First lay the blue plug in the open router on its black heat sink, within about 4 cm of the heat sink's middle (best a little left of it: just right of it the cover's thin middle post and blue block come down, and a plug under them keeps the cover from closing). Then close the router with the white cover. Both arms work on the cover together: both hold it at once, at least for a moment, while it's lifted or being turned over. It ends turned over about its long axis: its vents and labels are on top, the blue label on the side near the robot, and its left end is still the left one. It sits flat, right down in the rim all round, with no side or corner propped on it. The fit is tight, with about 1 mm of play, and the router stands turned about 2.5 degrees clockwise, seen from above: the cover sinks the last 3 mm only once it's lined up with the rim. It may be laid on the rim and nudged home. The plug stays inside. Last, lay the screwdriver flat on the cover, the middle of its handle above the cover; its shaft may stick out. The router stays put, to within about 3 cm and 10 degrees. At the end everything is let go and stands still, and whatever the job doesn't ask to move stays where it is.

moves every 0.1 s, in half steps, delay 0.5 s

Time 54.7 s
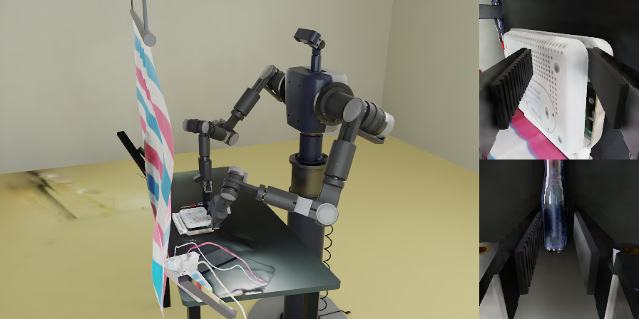C520 R464719702502600495467505594016e489665776 L472710644477565572521576438042e572669579

R499492502 L503484492e503484480
R502482501 L502484490e504484478
R499478497 L502484488
R499478497 L503484491
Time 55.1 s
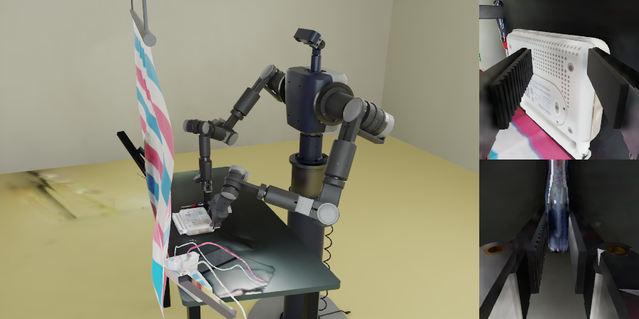C520 R465719702502600495466506594015e488665777 L473708643477565572521576438042e572668578

R500478500 L503484492
R499478497 L501484492
R499478497e482484504 L501484492
R501478498e481484506 L503484491
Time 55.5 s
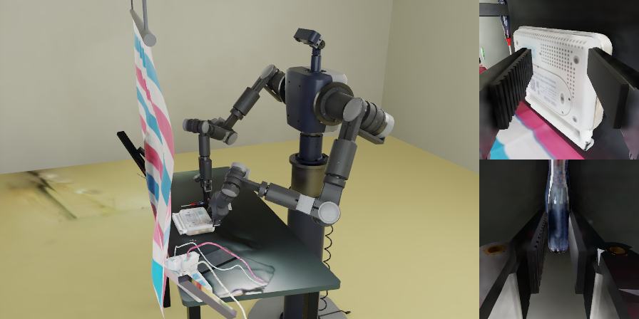C520 R464718703502600496467504594015e487664777 L473704641476565572521576438042e572667575

R495478502 L503484491
R497478501 L503484492
R498486499 L500490494
L499496497
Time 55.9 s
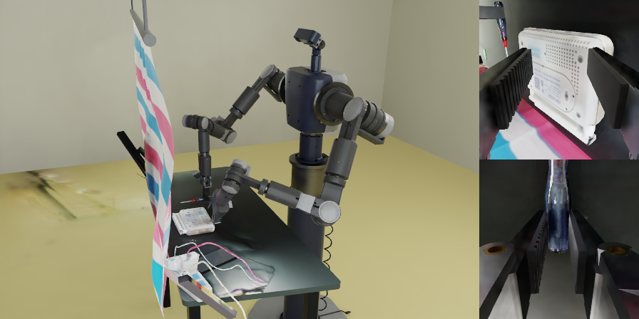C520 R465713702502600495467505594015e486662776 L474701640477565572521576438042e572665574

hold
hold
hold
hold
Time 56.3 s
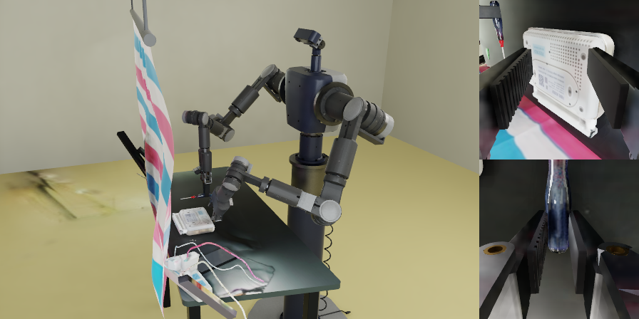C520 R464709703502600496467505594015e484660776 L474698639477565572521576438042e572664573

hold
hold
hold
hold
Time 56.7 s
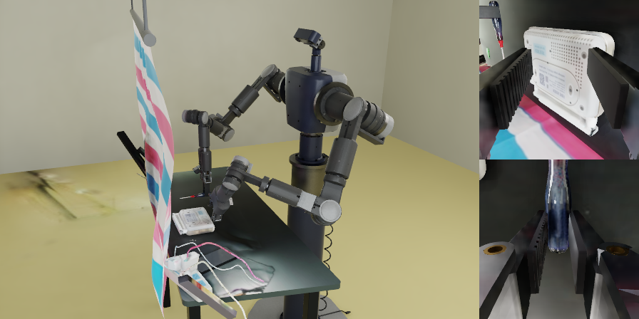C520 R465709702502600495467505594015e484659775 L474698639477565572520576438042e572664573

R499500491e501498498
R491500465496500499490e500486483
R486498433491500497490e499472468
R484496414491500497490e500460453
R484494403491498497490e501450443
R488494404491498497490e503448444
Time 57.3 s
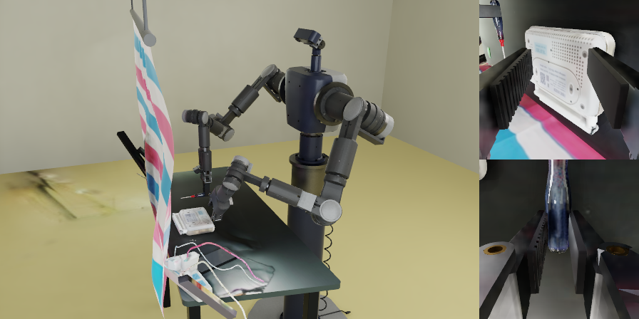C520 R464709702502600496467505594015e484658774 L474698638477565572521576438042e572664572

R491496418491500497490e505452451
R497498437494500498490e505462462
R501498462e505474474
R502496482e502488488
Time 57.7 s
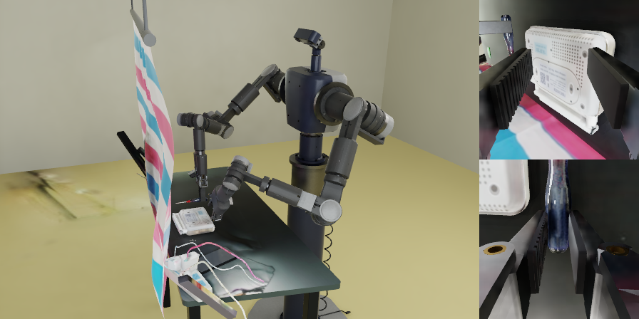C520 R460709683504599488467512594015e484650766 L474698638476565572521576438042e572664572

R501498496
hold
hold
hold
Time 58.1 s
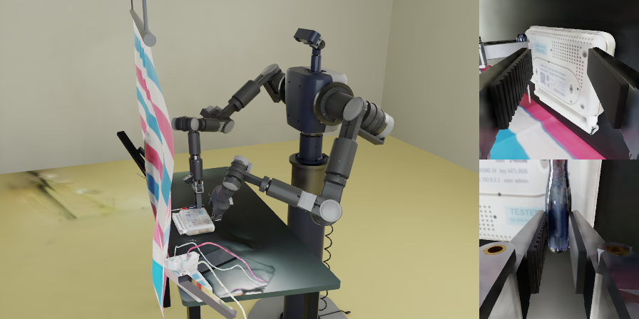C520 R459709672505599485468516593015e484644759 L474698638476565572521576438042e572664572

R500504500
R500506500
R500508500
R500510500
R500510500
R502508501e490496511
R502504501498500499516e488496510
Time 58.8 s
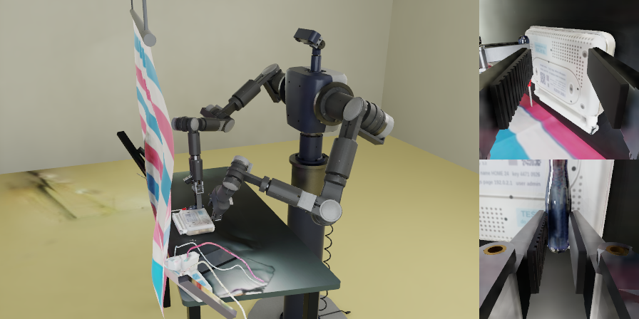C520 R459709672505599484467516593015e484643758 L474698638476565572521576438042e572664572

R497502503499500502516
R497502501500500500514
hold
hold
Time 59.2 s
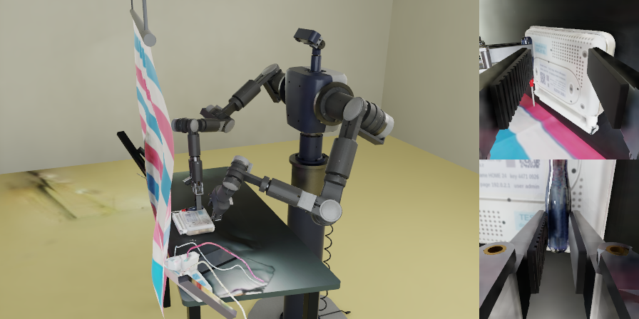C520 R460711671506598484467517593015e484643758 L474698638476565572521576438042e572664572

hold
hold
R499490502
R499480504
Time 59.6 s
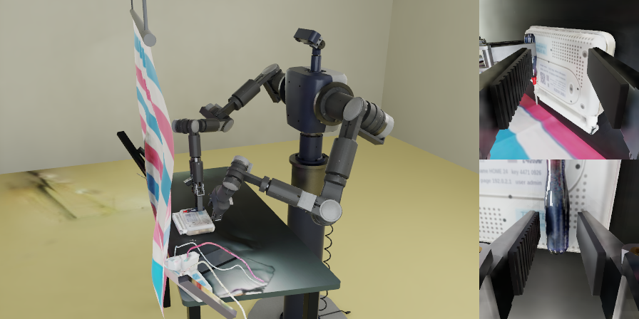C520 R459711671506599484467517593028e483643759 L474698638476565572521576438042e572664572

R497476503500500500506
R497474503500500500506
R497474503499500502506
R497476503e484482509
R497476503500500500505e482478508
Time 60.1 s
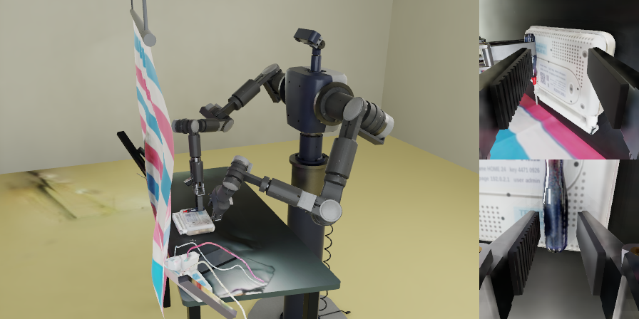C520 R459709672506599484467517593029e483642759 L474698638476565572521576438042e572664572

R493476508502500501505
R494474504500500500506
R497476503
R497486501
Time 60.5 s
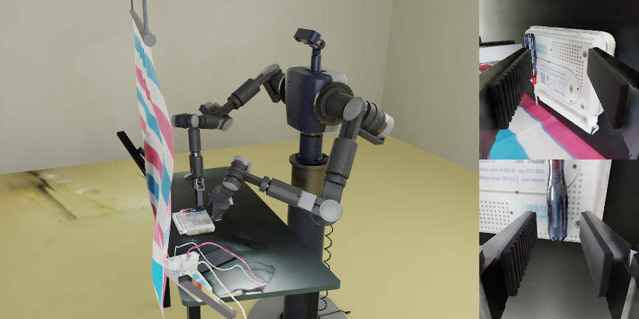C520 R460704672506598483467518593034e481640760 L474698638476565572521576438042e572664572

R497496501
hold
hold
hold
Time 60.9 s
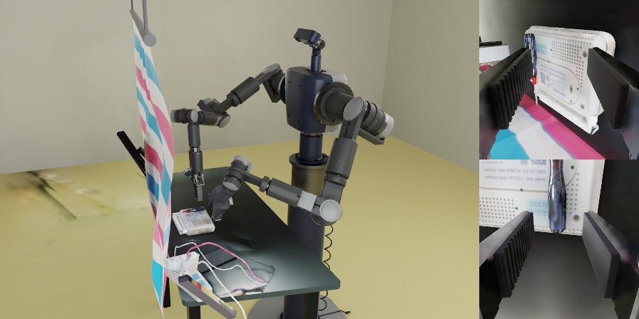C520 R459699673506599484467517593038e479637761 L474698638476565572521576438042e572664572

hold
hold
hold
hold
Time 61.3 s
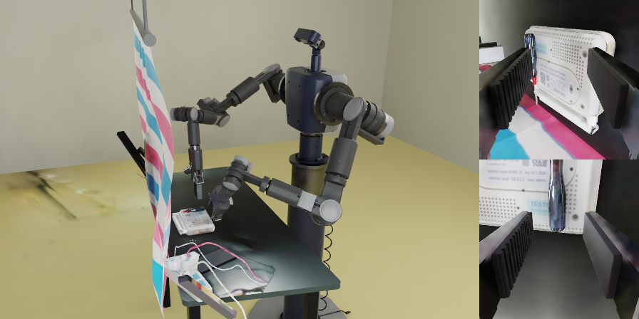C520 R458699673506599484467517593038e479637761 L474698638476565572521576438042e572664572

hold
hold
hold
hold
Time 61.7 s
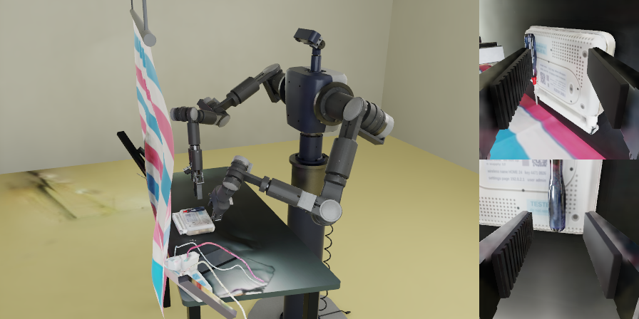C520 R458699673506599484467517593038e479637761 L474698638476565572521576438042e572664572

hold
hold
hold
hold
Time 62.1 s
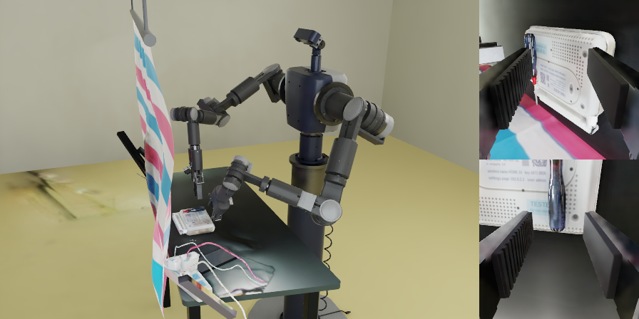C520 R458699673506599484467517593038e479637761 L474698638476565572521576438042e572664572

done
